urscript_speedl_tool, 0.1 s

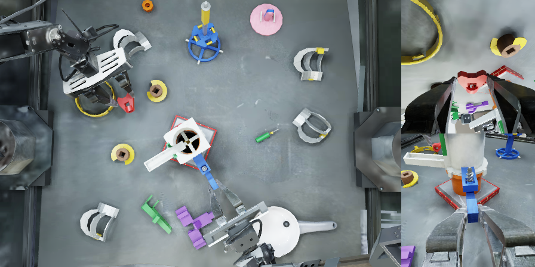R 33 648 -83, -49 25 84, 87 0 50, 13. L -182 654 123, 33 89 -31, 89 -18 42, 37. Camera 721, 0 100 6, 100 0 0

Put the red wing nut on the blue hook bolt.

speedl(in_tool([0.000, 0.000, 0.000, 0.05, 0.00, -0.01]), a=5) # right
rq_move(255) # right
speedl(in_tool([0.096, 0.022, -0.110, -0.33, 0.62, 0.79]), a=5) # left
rq_move(255) # left
